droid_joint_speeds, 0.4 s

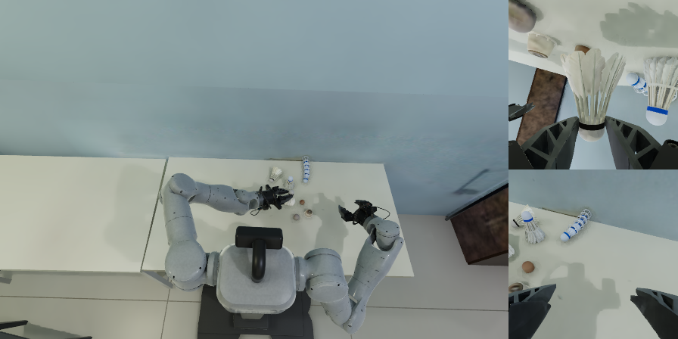R joints -110 -67 138 -114 -3 38 70, 362 -415 133, 76 28 -58, 36 -93 2, 79. L joints 6 -68 41 -91 83 27 0, 426 -153 93, 36 -89 -27, 88 42 -23, 23. Camera -156 17 1245, 52 1 -85, 5 -100 2

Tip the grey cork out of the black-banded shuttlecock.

[0.00, 0.00, 0.00, 0.00, 0.00, 0.00, 0.00, 0.00, -0.08, -0.17, 0.18, 0.33, 0.43, 0.05, 0.25, 0.84]
